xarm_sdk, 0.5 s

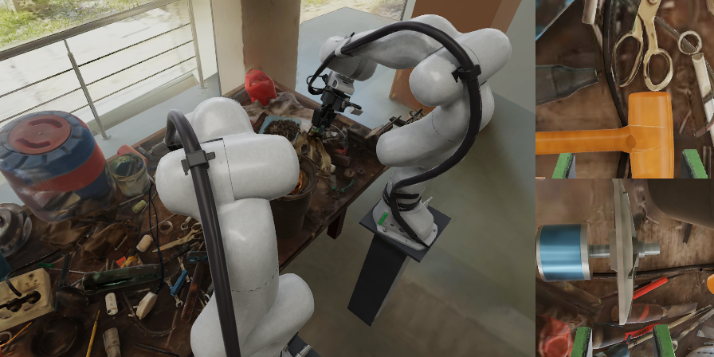R 347 -311 224, -2 55 -83, -3 83 55, 40. L 440 112 164, 4 28 -96, 100 2 4, 65. Camera -222 543 1056, 47 -50 -73, -73 -69 0
right.set_servo_cartesian([347.0, -310.7, 223.5, 146.4, 0.1, -178.2])
right.set_gripper_position(374)
left.set_servo_cartesian([439.5, 111.9, 164.5, 177.4, -15.9, 92.0])
left.set_gripper_position(609)

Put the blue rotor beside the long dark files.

finish()
